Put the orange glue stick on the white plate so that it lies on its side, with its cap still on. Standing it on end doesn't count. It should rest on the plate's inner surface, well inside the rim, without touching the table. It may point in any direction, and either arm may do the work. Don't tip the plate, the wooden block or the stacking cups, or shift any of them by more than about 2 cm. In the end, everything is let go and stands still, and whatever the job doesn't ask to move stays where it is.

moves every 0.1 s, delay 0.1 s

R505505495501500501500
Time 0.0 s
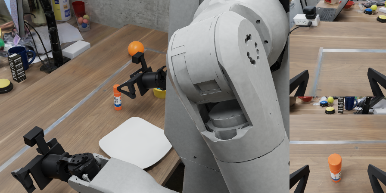C535 R475670515418536544548503587089e613658433 L416666411419535547549498587090e557658338

R512511492502501502500 L499502497
R520521485503501502500 L499502497
R525530480503501501500 L499502498
R517528486e521488495
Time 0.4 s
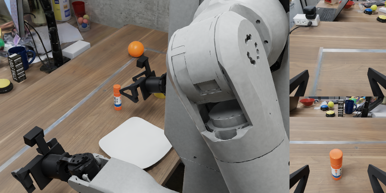C535 R480674511416529546549501587089e617655430 L416666411419535547549498587090e557658338

R508522495501501500500e511495504
R500509500
R501502502
R501499502
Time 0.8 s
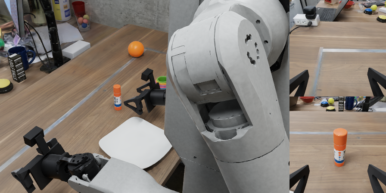C535 R482681509417529547549501587089e620653429 L416666411419535547549498587090e557658338

R502499502
R502500502
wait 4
R492502505500500500489
R482504511500500500489
R472505517500500500478
R467506519500500501484
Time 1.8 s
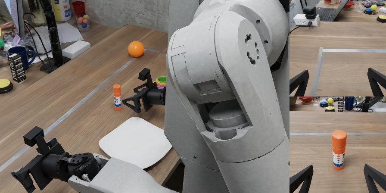C535 R478682512417529547549501587074e617655431 L416666411419535547549498587090e557658338

R471506516500500501484
R477506512500500500493
R486504506500500500493
R491504503e494504510
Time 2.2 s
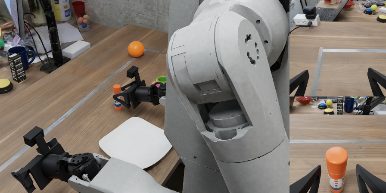C535 R467684519417528548550501587052e607661437 L416666411419535547549498587090e557658338

R496503500500500500460e499501507
R498502500500499499462
R499500500500500500476
R498499500500500500486
